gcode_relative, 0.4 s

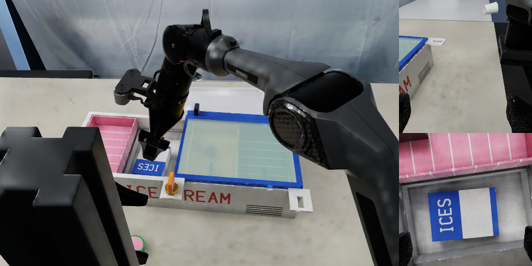R 367 53 116, 8 30 -95, 98 -17 2, 99. L 132 49 153, 14 -95 -27, -99 -13 -4, 88. Camera -157 -48 592, 75 2 -66, 3 -100 0

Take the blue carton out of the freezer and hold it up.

T1 G91 G1 X2.6 Y4.5 Z-6.3 A0.1 B0.3 C1.7 S99.6
T2 G91 G1 X0.0 Y0.0 Z0.0 A0.0 B0.0 C0.0 S88.1
